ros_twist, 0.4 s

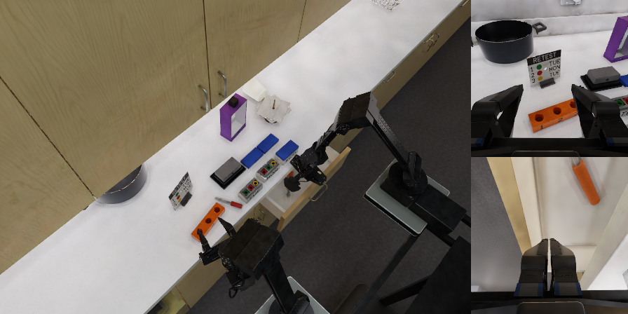R 283 -230 -27, -1 -33 -95, 100 1 -2, 0. L 347 258 199, 95 -24 -21, -25 -97 1, 65. Camera 29 487 1264, 35 -37 -86, -71 -70 1

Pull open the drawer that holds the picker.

right_twist: {linear: {x: -0.050, y: -0.001, z: -0.030}, angular: {x: 0.01, y: 0.00, z: -0.01}}
right_gripper: {position: 0.000}
left_twist: {linear: {x: 0.000, y: 0.000, z: 0.000}, angular: {x: 0.00, y: 0.00, z: 0.00}}
left_gripper: {position: 0.065}
